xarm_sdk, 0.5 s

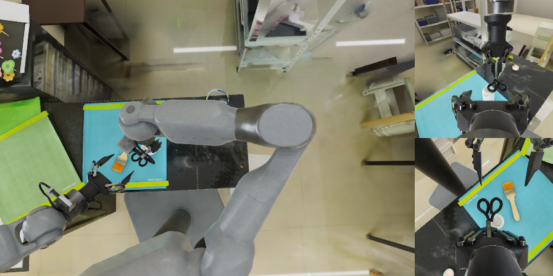R 357 -117 147, -9 15 -99, 86 51 0, 11. L 335 -19 195, 38 -69 -61, -88 -48 -1, 89. Camera 201 -270 1088, 12 -5 -99, -38 -92 0
right.set_servo_cartesian([357.3, -116.9, 147.0, -179.7, -9.9, 120.3])
right.set_gripper_position(103)
left.set_servo_cartesian([334.7, -18.6, 194.7, -179.4, -52.4, -61.9])
left.set_gripper_position(850)

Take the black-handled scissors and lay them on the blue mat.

right.set_servo_cartesian([372.1, -107.0, 150.2, -180.1, -9.9, 117.9])
right.set_gripper_position(0)
left.set_servo_cartesian([334.7, -18.6, 194.7, -179.3, -52.3, -62.0])
